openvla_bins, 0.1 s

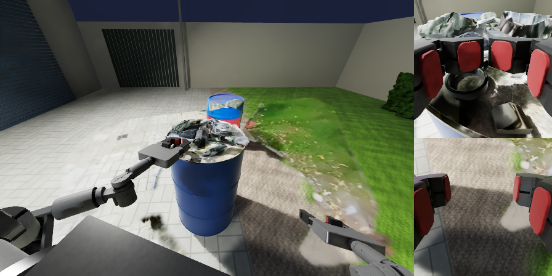R 589 429 766, 25 18 95, 95 16 -28, 106. L -159 14 916, 37 -32 87, 92 25 -30, 2. Base. Head 18 33. Camera 1430, 0 -84 -54

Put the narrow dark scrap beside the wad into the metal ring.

128 128 128 128 128 128 255 118 124 131 129 127 128 0 128 128 128 128 128
